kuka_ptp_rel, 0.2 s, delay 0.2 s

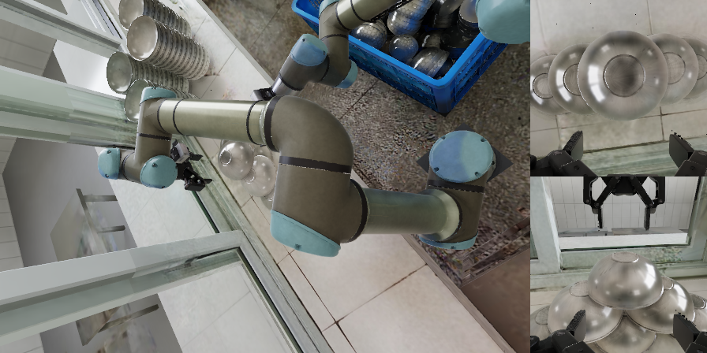R joints 139 -39 64 -180 -59 167, 411 605 152, 13 92 -37, 99 -14 -1, 87. L joints 129 -65 60 -86 -91 -42, 438 804 206, 0 -1 -100, -99 14 0, 88. Camera -61 319 879, 40 40 -83, -54 -63 -56

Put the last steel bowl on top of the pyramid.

R: GRIP(87.3)
L: PTP_REL {A1 -0.01, A2 0.09, A3 -0.15, A4 0.06, A5 0.00, A6 -0.01}
